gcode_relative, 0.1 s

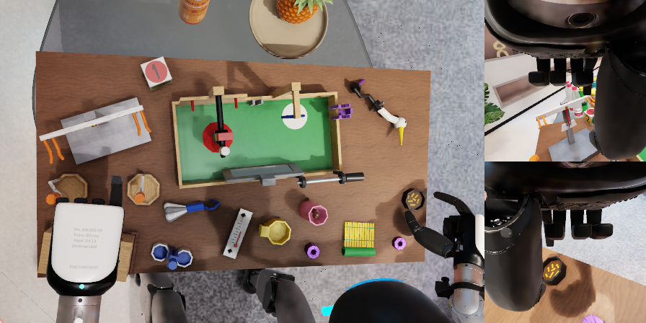R 189 -372 196, 44 26 -86, -53 85 -1, 66, tips -31 -57 209, -31 -139 218, -11 -72 124, 12 -75 124, 33 -86 130. L 222 264 371, 40 -7 -91, 90 -15 41, 62, tips 3 63 203, 4 143 210, 10 76 122, 32 81 120, 54 87 122. Camera 314 189 1016, -4 -18 -98, 3 -98 18

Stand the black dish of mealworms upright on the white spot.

T1 G91 G1 X1.1 Y0.0 Z-2.0 A0.2 B0.0 C-0.6 S73.5
T2 G91 G1 X0.0 Y0.0 Z0.0 A0.0 B0.0 C0.0 S59.1
